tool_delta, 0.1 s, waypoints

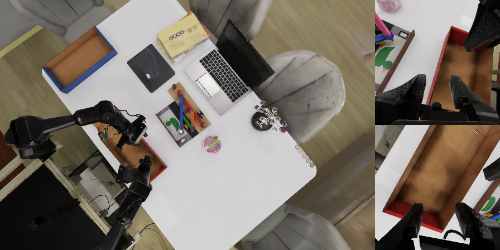R -183 946 -101, -11 96 25, 28 -21 94, 49. L -200 945 19, 40 81 -43, -57 -15 -81, 36. Camera 1063, 0 100 9, 100 0 0

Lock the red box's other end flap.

R509513496496510510501 L490491494506496491494
